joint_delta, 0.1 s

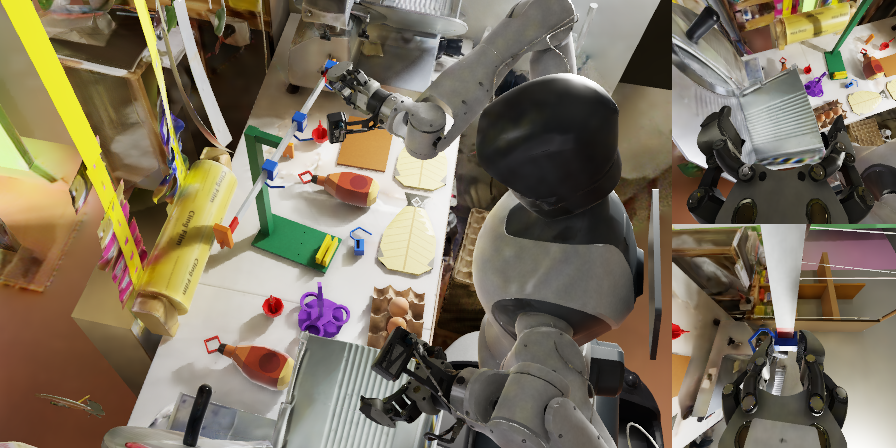R joints 76 -56 -56 -127 -48 28 79, 505 -281 370, 91 -41 -1, 2 1 100, 34. L joints -12 34 -55 -130 -41 7 -77, 254 348 399, 78 -22 -58, -26 -97 2, 121. Camera 239 700 1335, 14 -53 -84, -97 -26 1

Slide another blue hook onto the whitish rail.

R499483503504507505502487
